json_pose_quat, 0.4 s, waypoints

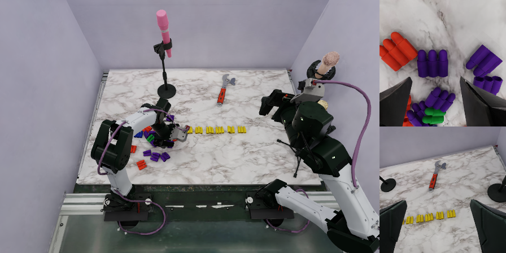R 242 -251 403, 99 -4 -15, -7 -98 -18, 87. L 279 150 36, -10 -37 -92, -96 26 0, 63. Camera -174 46 947, 51 -1 -86, -1 -100 0
{"right": {"position": [0.242, -0.251, 0.403], "rotation": [0.046, -0.754, 0.085, -0.649], "gripper": 0.087}, "left": {"position": [0.279, 0.150, 0.036], "rotation": [0.153, 0.595, -0.780, 0.118], "gripper": 0.063}}

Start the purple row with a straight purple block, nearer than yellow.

{"right": {"rotation": [0.046, -0.754, 0.086, -0.650]}, "left": {"position": [0.278, 0.149, 0.019], "rotation": [0.152, 0.595, -0.781, 0.117], "gripper": 0.062}}
